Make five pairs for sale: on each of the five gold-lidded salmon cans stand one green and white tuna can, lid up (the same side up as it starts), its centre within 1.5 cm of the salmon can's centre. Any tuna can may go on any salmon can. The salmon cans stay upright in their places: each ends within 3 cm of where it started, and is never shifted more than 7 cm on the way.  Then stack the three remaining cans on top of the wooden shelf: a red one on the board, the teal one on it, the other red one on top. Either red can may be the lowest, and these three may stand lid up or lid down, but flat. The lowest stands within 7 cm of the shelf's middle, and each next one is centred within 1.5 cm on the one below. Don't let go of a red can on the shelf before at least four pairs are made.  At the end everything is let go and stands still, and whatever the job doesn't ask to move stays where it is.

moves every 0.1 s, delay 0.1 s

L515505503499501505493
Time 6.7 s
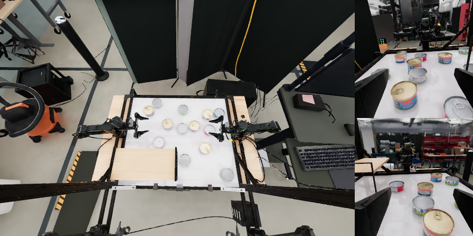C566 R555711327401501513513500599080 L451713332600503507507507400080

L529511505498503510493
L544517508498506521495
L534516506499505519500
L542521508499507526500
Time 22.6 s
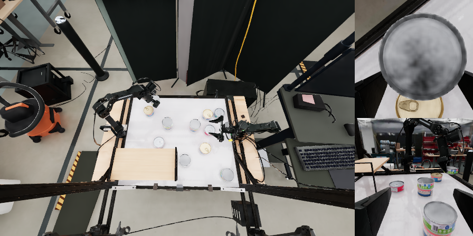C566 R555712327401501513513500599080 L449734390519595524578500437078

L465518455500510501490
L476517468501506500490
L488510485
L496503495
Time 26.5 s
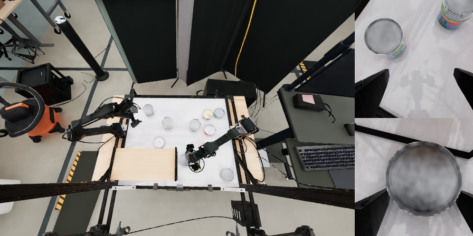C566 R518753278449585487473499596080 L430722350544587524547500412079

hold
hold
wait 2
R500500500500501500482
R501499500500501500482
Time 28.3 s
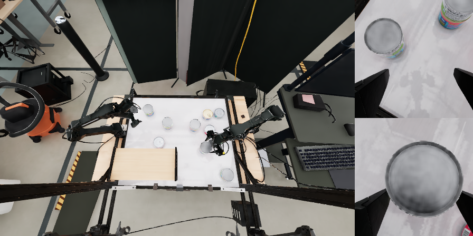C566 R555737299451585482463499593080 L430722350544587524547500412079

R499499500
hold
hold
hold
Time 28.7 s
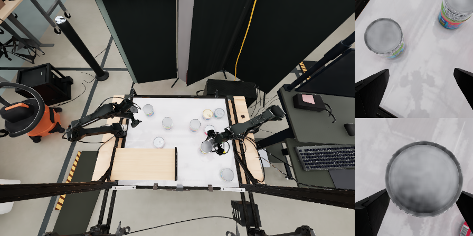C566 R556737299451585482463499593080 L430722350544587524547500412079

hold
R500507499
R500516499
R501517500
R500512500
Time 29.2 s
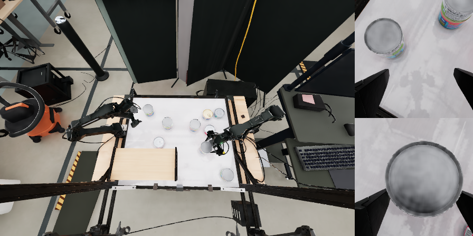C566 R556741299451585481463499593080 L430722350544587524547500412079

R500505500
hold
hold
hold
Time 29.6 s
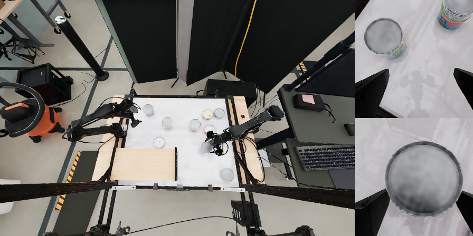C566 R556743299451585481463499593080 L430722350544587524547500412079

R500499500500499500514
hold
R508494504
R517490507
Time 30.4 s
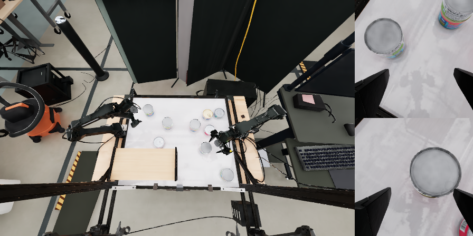C566 R563731295455585471444499583080 L430722350544587524547500412079

R516496464501452500500
R516501467501452500500
R515507469501452500500
R515510470500452500500
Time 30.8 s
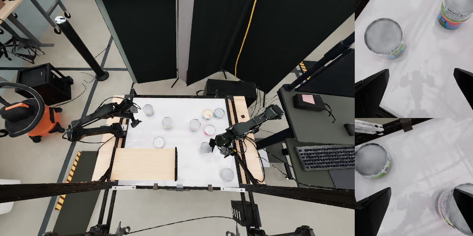C566 R569728282482585450405499532080 L430722350544587524547500412079

R515513471500452500500
R515514472500452500500
R515517470500452500500
R515518469500453500500
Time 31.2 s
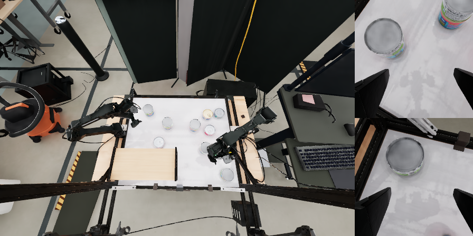C566 R575734269518585450406499466080 L430722350544587524547500412079

R514517472500463500500
R512515476500473500500
R506509487500487500500
R502503496500496500500
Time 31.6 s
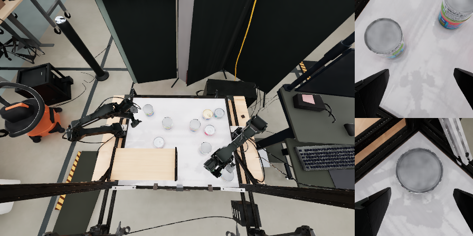C566 R580740259538584463432498427080 L430722350544587524547500412079

hold
hold
hold
hold
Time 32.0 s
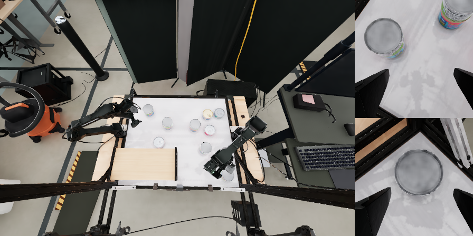C566 R580740258539584463433499426080 L430722350544587524547500412079

R502514500
R503528499
R506531495
R509527493
R510516492
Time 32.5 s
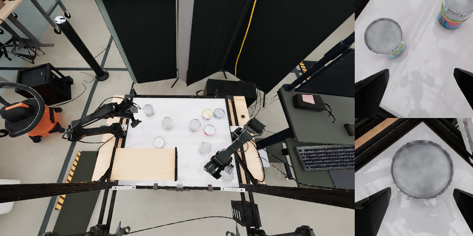C566 R582751257539585464433499426080 L430722350544587524547500412079

R508508492
R504502495
R502501499
hold
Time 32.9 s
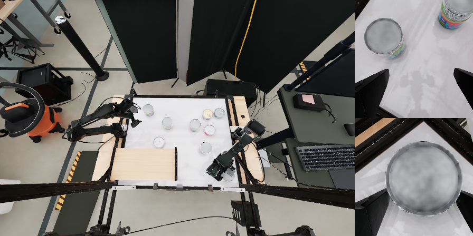C566 R585753255539585464433499426080 L430722350544587524547500412079

hold
hold
R500500500500499501482
R499500500500499501482
R500490505500500500484
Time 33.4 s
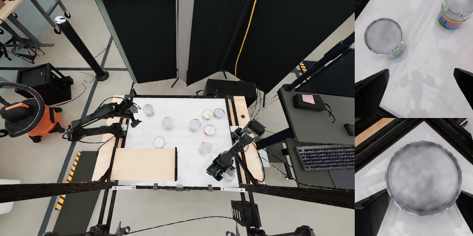C566 R585753255539585464433499426080 L430722350544587524547500412079

R498480511500502500484
R494475533500513500484
R491476553500523500490
R489476564500533500490
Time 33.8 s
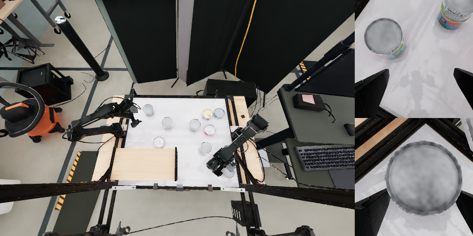C566 R583746264534585460425498433079 L430722350544587524547500412079

R489475564500539500490
R490476563500543500490
R489477562500545500490
R489479561500545500490
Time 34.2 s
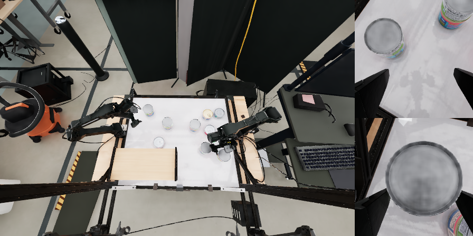C566 R579736290508585448402499483079 L430722350544587524547500412079

R490481560500545500490
R490490560500545500490
R489498561500545500490
R489504563500546500490
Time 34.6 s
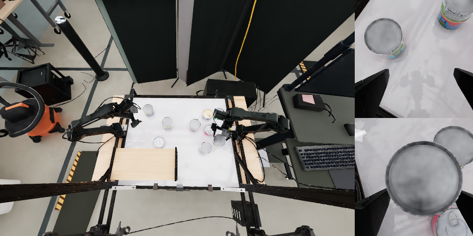C566 R574730318472585455414499552080 L430722350544587524547500412079

R489507564500545500490
R489508567500545501490
R489509570500544501490
R489509571500540501490
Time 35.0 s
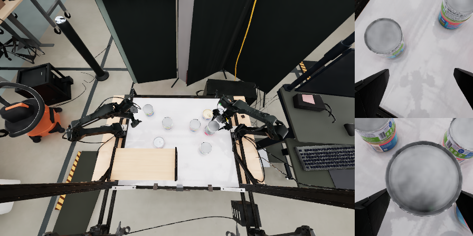C566 R570733345451585481461499592080 L430722350544587524547500412079

R489509570500535500490
R491506555500524501490
R494504540500516501490
R497502519500507500490
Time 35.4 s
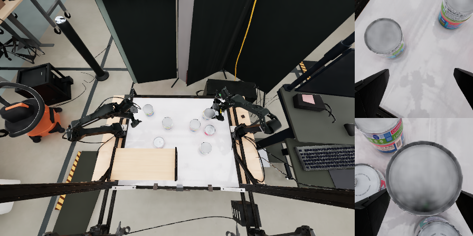C566 R568736366447585498496499600079 L430722350544587524547500412079

R498500507
hold
hold
hold
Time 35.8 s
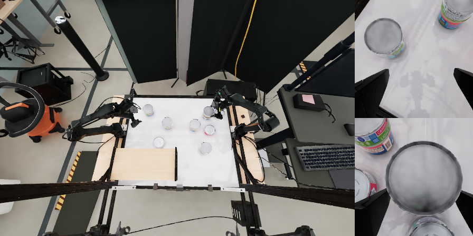C566 R567737369447585500500500600079 L430722350544587524547500412079

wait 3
R500508500
R500517501
R501517500
R501513499
R500506500
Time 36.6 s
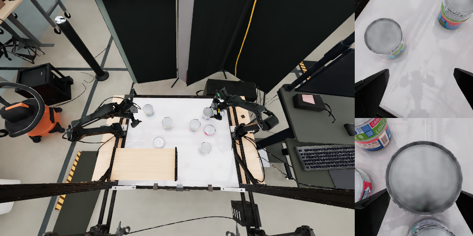C566 R567742369447585501500499600079 L430722350544587524547500412079

R500503499
hold
hold
R500500499500500500514
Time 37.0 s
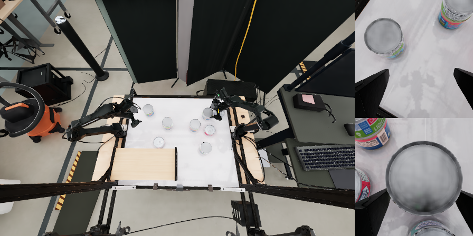C566 R567743369447585501500499600079 L430722350544587524547500412079

R501500500
R508498500
R515495499
R517480489500499501500
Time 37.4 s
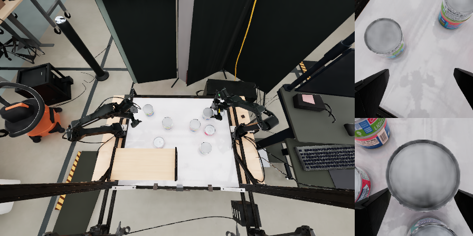C566 R569742369447585501500499600080 L430722350544587524547500412079

R514467479500498503500
R507473458499495509500
R504486442498493514500
R502507439498492517500
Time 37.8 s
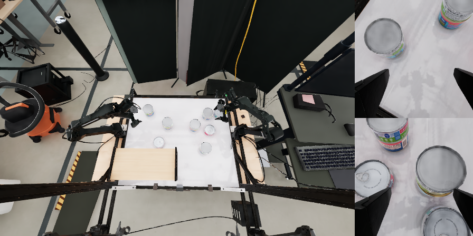C566 R573732358440580499496499600080 L430722350544587524547500412079

R503521443497492516500
R502525459497494511500
R501522473498497506500
R501512488
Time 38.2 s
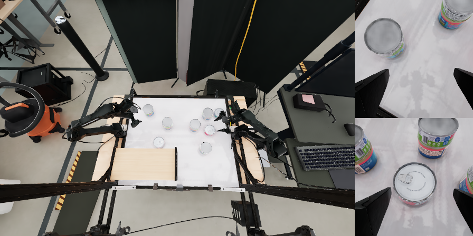C566 R574739338427567490487500599080 L430722350544587524547500412079

R501504495
hold
hold
hold
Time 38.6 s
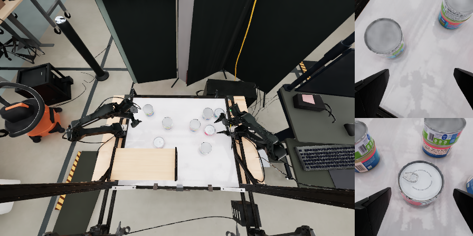C566 R574740336425566491487499599080 L430722350544587524547500412079

hold
R498515500
R497528500
R493531500
R490527500
R488516500
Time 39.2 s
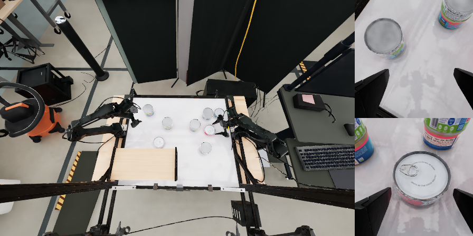C566 R572749336425566490486499599080 L430722350544587524547500412079

R489507500501501500500
R494502499
R498501500
hold
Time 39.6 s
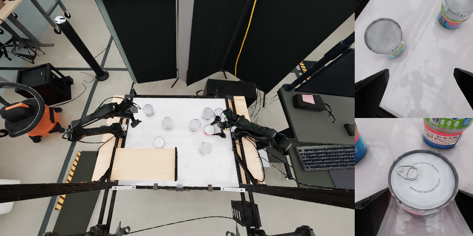C566 R569752336425566491487498599080 L430722350544587524547500412079

hold
hold
hold
R500500500500500500483
R500500500500500500483
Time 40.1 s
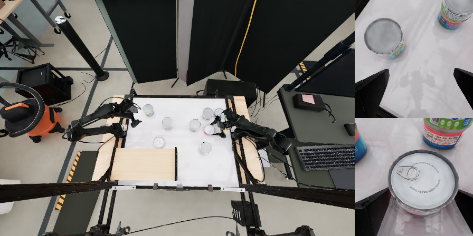C566 R569752336425566491487498599080 L430722350544587524547500412079

R496487498500500500484
R493475495500499500484
R477458486500499501484
R463448479
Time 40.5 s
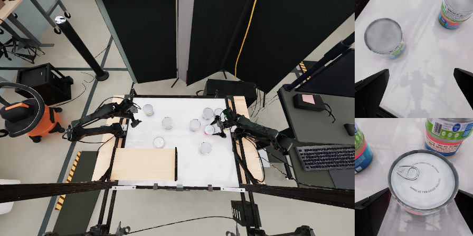C566 R566746334426567489485499599079 L430722350544587524547500412079

R455442475500499502490
R455442474
R456443473500497501490
R456443473
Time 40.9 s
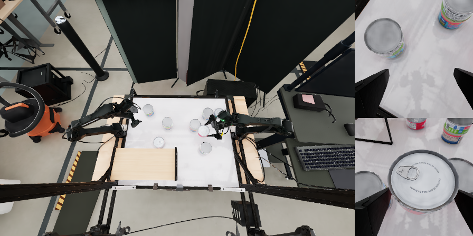C566 R549724324426566488483499599079 L430722350544587524547500412079

R456443473500497501490
R455443473500497501490
R454446472500497500490
R452448471500496500490
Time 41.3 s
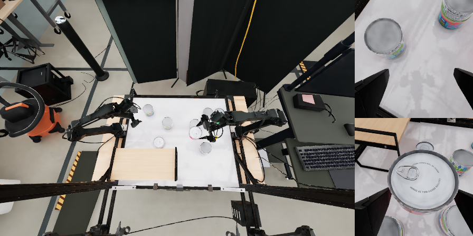C566 R529699312426566485478498598079 L430722350544587524547500412079

R446469467500497500490
R440489465499497501490
R437509462500497500490
R437515463500497501490
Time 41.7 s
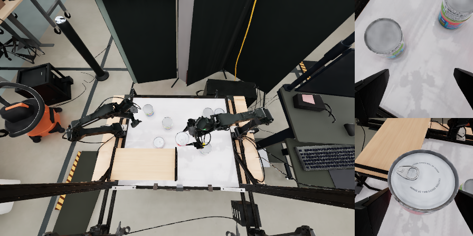C566 R508693300427566482475499597079 L430722350544587524547500412079

R438521462500497501490
R438521463500497501490
R439520463
R440520464500498500490
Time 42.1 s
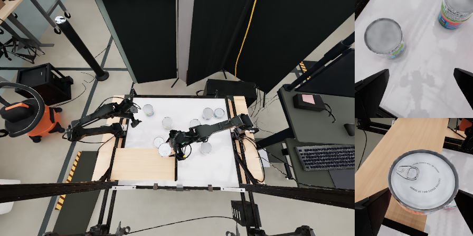C566 R483702285428566479470498595079 L430722350544587524547500412079

R453516472
R465511479
R482504489
R494500497
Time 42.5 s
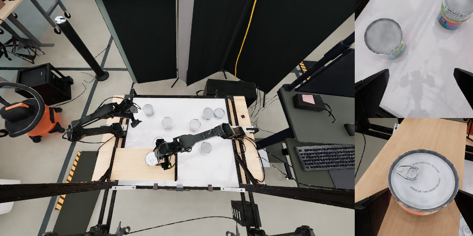C566 R466709275428566478469498595079 L430722350544587524547500412079

hold
hold
hold
hold
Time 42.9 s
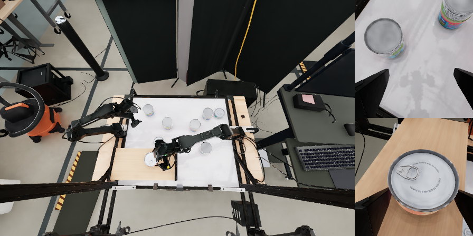C566 R465709275428566478469498595079 L430722350544587524547500412079

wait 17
R500509499
R500517499
R500518499
R500513499
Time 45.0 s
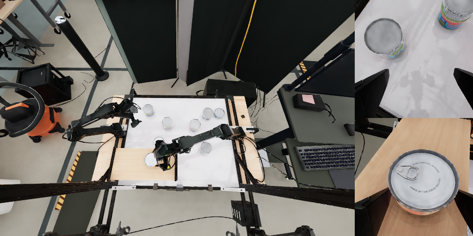C566 R465713275428566478469498595079 L430722350544587524547500412079

R500505500
hold
hold
hold
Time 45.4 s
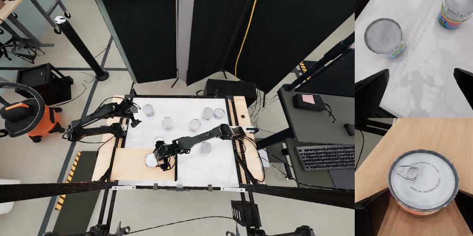C566 R465715274428566478469498595079 L430722350544587524547500412079

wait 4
R500501500499500500514
R500501501
R508496503
R517492506
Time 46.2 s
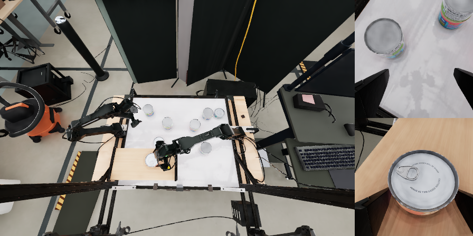C566 R466715275428566478469498595080 L430722350544587524547500412079

R531484513500502500500
R541476519500505500500
R553481525500511500500
R561491530500517500500
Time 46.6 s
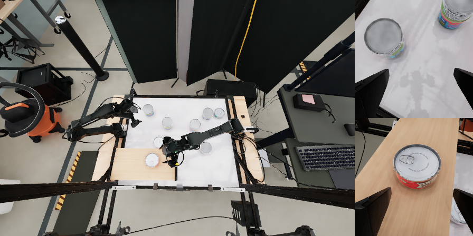C566 R479707280426565481474499597080 L430722350544587524547500412079

R564497532500521500500
R563496532500522500500
R563495532499524500500
R564495533499526500500
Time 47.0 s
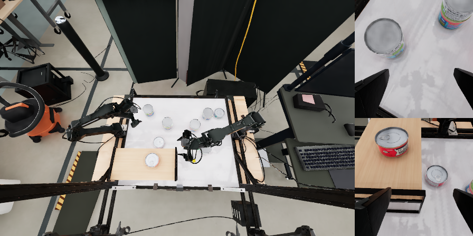C566 R504703292424565503502498600080 L430722350544587524547500412079

R564496535500529500500
R563495535500529501500
R561500539501530501500
R559505541500530501500
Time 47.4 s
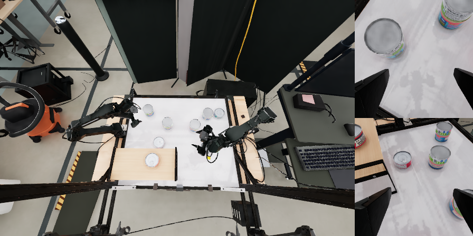C566 R530700306430564532541499591080 L430722350544587524547500412079

R553518545501531500500
R548528546501530500500
R545534546501530500500
R543536546501530501500
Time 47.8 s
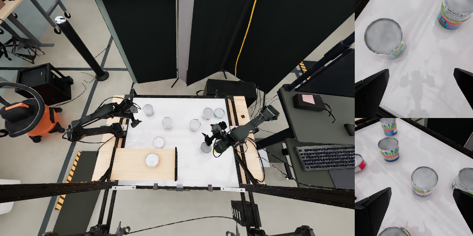C566 R551708323449563559575498566080 L430722350544587524547500412079

R543537546501528500500
R543537546501527500500
R543538545501525500500
R543538545501524500500
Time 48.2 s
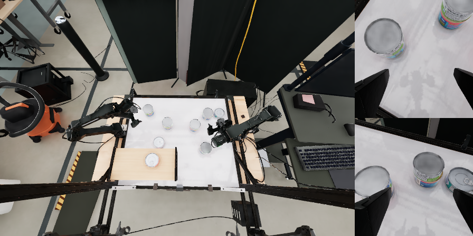C566 R569722342476561575595498532080 L430722350544587524547500412079

R542537544501520500500
R541536543501518500500
R532528533500513500500
R523520524500508500500
